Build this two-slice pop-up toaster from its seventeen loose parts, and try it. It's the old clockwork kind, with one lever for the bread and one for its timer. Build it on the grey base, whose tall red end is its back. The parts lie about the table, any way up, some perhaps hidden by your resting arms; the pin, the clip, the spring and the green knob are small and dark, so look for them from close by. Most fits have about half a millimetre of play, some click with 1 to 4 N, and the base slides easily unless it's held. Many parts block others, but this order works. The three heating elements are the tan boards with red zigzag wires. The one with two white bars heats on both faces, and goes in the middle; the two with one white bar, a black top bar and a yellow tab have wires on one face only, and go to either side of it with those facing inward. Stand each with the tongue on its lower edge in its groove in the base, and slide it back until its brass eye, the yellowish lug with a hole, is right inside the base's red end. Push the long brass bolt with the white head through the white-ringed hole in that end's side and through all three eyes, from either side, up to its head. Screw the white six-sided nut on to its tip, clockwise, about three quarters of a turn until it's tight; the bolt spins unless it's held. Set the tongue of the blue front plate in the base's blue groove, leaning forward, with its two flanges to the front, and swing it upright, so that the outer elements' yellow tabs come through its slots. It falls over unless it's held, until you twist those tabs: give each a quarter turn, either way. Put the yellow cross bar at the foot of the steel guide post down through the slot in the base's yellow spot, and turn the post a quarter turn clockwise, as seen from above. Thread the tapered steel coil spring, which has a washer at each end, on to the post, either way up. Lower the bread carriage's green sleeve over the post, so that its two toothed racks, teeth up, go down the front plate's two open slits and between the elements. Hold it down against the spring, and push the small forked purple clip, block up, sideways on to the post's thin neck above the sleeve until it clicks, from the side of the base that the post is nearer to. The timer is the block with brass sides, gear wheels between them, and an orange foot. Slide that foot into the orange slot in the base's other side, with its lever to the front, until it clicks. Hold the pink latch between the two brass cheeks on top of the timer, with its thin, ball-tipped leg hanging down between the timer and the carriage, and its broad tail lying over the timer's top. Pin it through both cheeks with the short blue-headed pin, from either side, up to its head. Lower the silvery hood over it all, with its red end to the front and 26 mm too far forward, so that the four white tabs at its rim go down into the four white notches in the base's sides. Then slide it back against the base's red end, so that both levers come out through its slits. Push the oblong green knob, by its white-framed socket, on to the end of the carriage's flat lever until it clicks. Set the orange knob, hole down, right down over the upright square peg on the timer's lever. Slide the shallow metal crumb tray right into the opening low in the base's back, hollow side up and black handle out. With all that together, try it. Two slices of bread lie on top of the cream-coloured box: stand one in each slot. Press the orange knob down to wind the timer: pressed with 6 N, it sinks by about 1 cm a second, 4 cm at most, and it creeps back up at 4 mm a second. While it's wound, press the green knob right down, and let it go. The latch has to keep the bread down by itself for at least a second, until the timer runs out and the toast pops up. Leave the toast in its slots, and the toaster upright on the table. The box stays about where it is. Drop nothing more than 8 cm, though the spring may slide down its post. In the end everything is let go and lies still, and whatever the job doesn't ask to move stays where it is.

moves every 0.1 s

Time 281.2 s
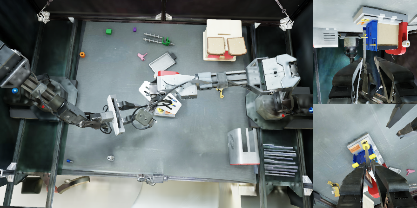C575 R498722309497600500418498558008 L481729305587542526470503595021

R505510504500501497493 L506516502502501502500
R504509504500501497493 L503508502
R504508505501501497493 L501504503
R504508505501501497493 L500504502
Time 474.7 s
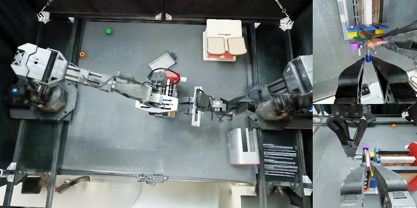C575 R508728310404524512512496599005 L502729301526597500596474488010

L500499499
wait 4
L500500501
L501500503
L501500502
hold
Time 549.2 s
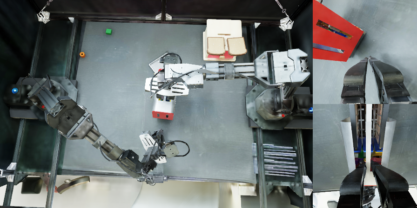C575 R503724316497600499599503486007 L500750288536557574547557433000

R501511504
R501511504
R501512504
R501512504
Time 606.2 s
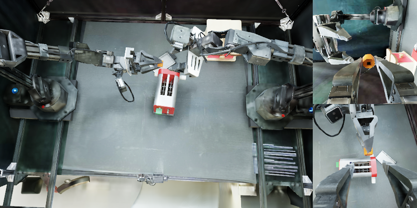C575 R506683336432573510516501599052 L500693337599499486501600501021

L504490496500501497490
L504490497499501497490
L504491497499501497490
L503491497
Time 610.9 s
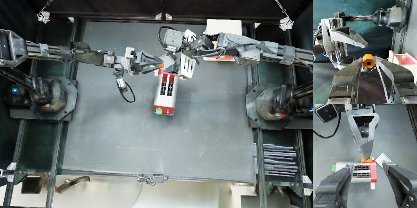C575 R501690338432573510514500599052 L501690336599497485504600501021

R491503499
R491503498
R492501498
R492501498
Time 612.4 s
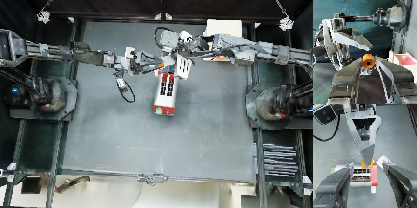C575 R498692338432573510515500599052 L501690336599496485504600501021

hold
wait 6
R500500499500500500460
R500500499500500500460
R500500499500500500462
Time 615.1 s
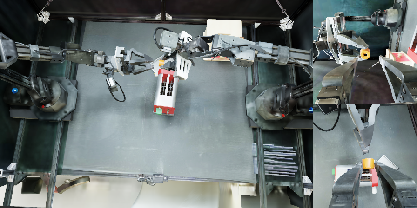C575 R498691338432573510515500599021 L492692337599498484502600499041

L493546486486501512500
L492557481482501517500
R499504492504494495490 L489562475480502519500
R497508485509488490490 L486563475480501520500
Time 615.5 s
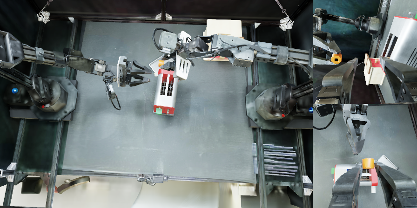C575 R498692337434574510511497599021 L489710330597512481484596477041

R497514474516479482490 L484558477482500520500
R497518469521473476490 L483553479485499519500
R500520467523470473490 L483545483488499516500
R503519469525469471490 L484538486490499513500
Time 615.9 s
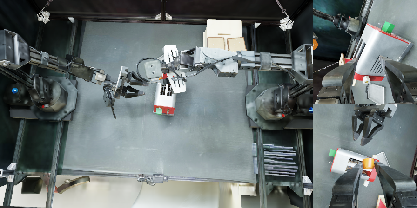C575 R496699326455589511474475593021 L485725323594527478466585460041

R506517471526470471490 L486531490493499511500
R508516471526470470490 L488525492494499509500
R510516471527471469490 L491517495497500506500
R512516472527472469490 L493513497499500505500
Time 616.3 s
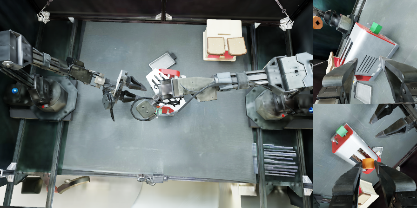C575 R498706315483595528431468566021 L482730321592532477461580455041

R513517471528473470490 L495509499500500503500
R513518471528474471490 L495509499
R513522473526477473490 L495508499
R513523477524480475490 L496507499
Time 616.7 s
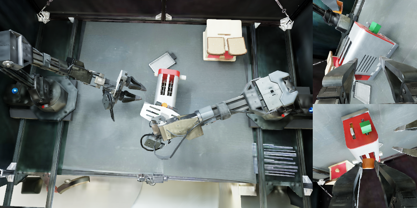C575 R501713306501586551408481534021 L482731321592533477460580455041

R512526487520485479490 L496508499
R511528495517489483490 L496507499
R509525504512493489490 L496507499
R509522509507496493490 L496507499
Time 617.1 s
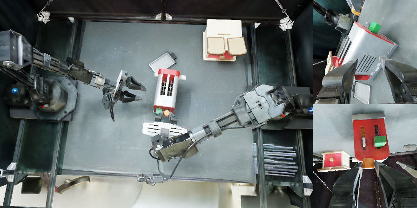C575 R504724302509573568401496516021 L482731321592533477460580455041

R507512509504498496490 L496507499
R505504506502500497490 L496507499
R505499505 L496507499
R504498505 L496507499
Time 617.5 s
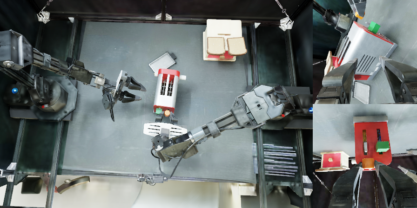C575 R505727302509572569401498515021 L482731321592533477460580455041

R504497504 L497505499
R504497504 L497505499
R504496504 L497505499
R504497504 L497505499
R504497504 L497505499
R504497504 L497504499
R504497504 L498503499
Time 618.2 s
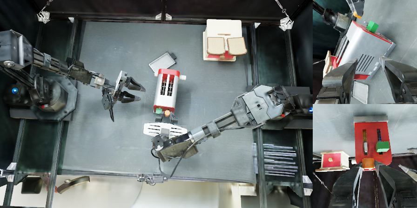C575 R505727302509572569401498515021 L481732320591534477459579455041

R504497504 L499502500
R504497504
R504498505
R504499507
R503501508499501499490
R503500509
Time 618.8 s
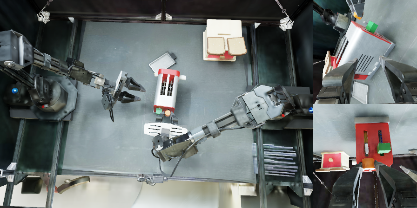C575 R505728303510572569401499515021 L481732320591534477459579455041

R502500509
R502500508
R502500506
R503501505
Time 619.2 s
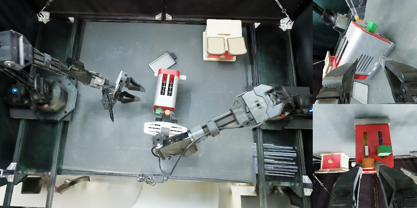C575 R505730303510572569401499514021 L481732320591534477459579455041

R503499505
R503498505
R503497505
R503497505
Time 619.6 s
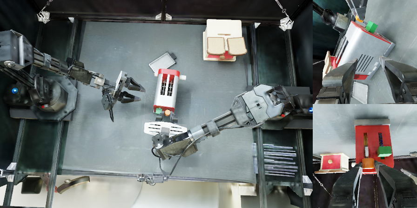C575 R505730303510572568401500514021 L481732320591534477459579455041

R503497505
R502497505
R501496504
R500496502
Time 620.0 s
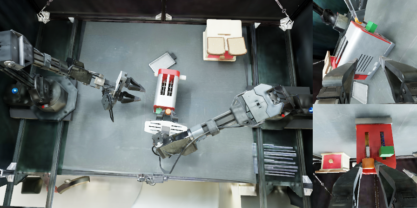C575 R506730305511572569401500515021 L481732320591534477459579455041

R500496500
R500498499
R500498499
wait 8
R499501499
R500502500
R500503499
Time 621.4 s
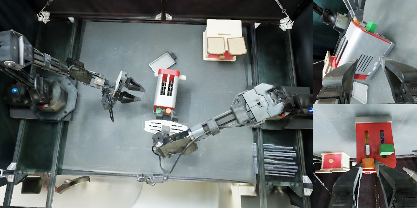C575 R506730305511572569401500516021 L481732320591534477459579455041

R500505500
R500505500
R501504500
R501504500
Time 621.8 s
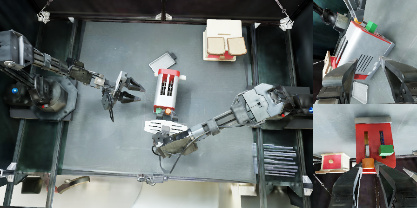C575 R506730305510572569401499516021 L481732320591534477459579455041

R501503500
R501503500
R501502500
R501503500
R501502500
R501502500
R501503500
R500503500
R500502499
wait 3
R500503501
R499504501
R499505501
R500507500
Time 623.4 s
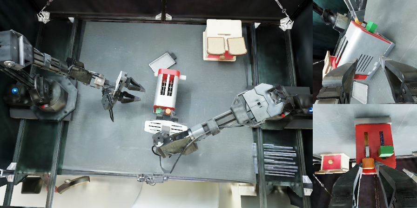C575 R506731305510572568401499515021 L481732320591534477459579455041

R500507500
R500508501
R501509501
R501510501
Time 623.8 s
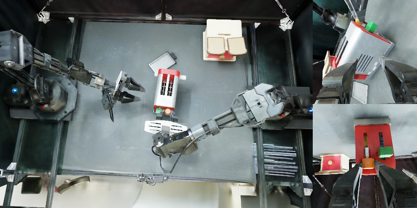C575 R506731305509572568401498515021 L481732320591534477459579455041

R501510501
R501510501
R501509501
R501508501
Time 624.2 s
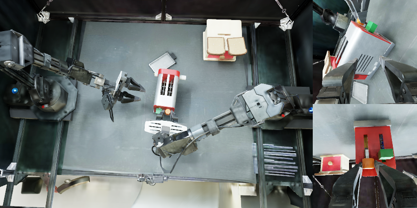C575 R506732305509572568401498515021 L481732320591534477459579455041

R501507500
R501506500
R501506500
R501506500
R501506500
R501506500
R501506500
R501506500
R500505500
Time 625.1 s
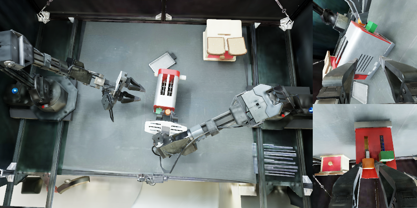C575 R506733305510572569401499515021 L481732320591534477459579455041

R500503500
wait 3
R500502500
R500503500
R500504500
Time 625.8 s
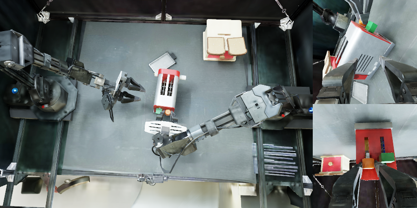C575 R506734305510572569401499515021 L481732320591534477459579455041

R500505500
R500505501
R500504501
R501504501
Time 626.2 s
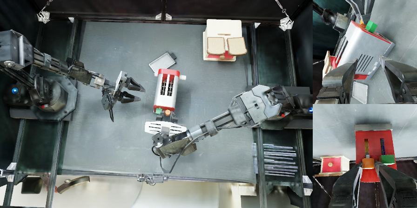C575 R506735305510572569401499515021 L481732320591534477459579455041

R500502501
R500502500
R500502500
R500502500
R500502500
R500502500
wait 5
R498499500500500500514
R497497499499500501508
R497491491499499500506
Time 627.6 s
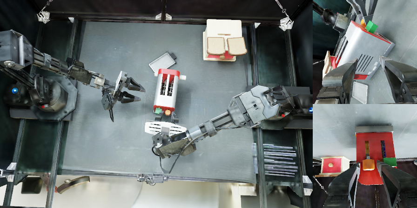C575 R506736304511572568401500516029 L481732320591534477459579455041

R497484484
R498480481
R498479479
R497472486500504503500 L495493505495498502500
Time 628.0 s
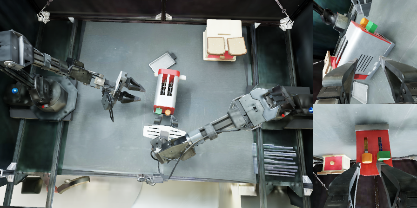C575 R505732300511572568401500516029 L481732320591534477459579455041

R496465495499509505500 L489487511491495503500
R495458509496523512500 L488493526481486506500
R494454520494534519500 L489504534472479509500
R494455535493542522500 L493517539466475511500
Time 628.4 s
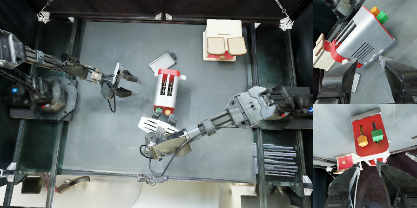C575 R503720300516576563408489538029 L478732327591538482461563433041

R495459541493545523500 L496523539464473510500
R497463542494546523517 L498526536467475509500
R499464542495546523517 L501524533470476506500
R500467544496546522510 L502520528476480504500
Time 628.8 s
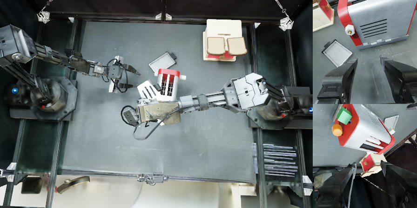C575 R502708316527586544456470585045 L476742341589545494484519403041

R501469545496546522500 L502517523479483503500
R501474547497546522500 L501512518485487502500
R500478548497547522500 L501508515489489501500
R500485548498547521500 L502504509494494500500
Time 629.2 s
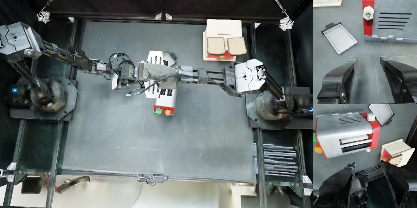C575 R503705332527593526518468593046 L476747346587549500499500400041

R500491549498548521500 L503500504498498499500
R500499547498548520500 L503497503
R501506547498548518500 L503497502
R502514545497548516500 L503496502
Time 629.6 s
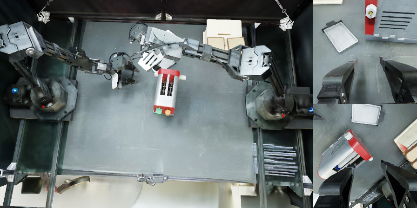C575 R502708347520597513568477569046 L476748347587549500500499400041

R503519544497548515500 L503496502
R506525541496548513500 L503496502
R508528539496549513500 L503496502
R512530536495549512500 L503496502
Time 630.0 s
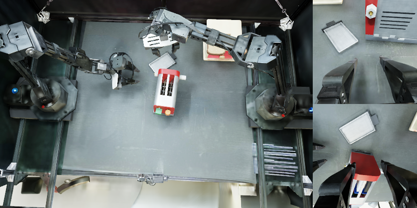C575 R505722363508600499599492508046 L476748347587549500500499400041

R513531534495549511500 L503496502
R515532532495548510500 L503496502
R516531530495547510500 L502497502
R516529525495542508500 L501498501
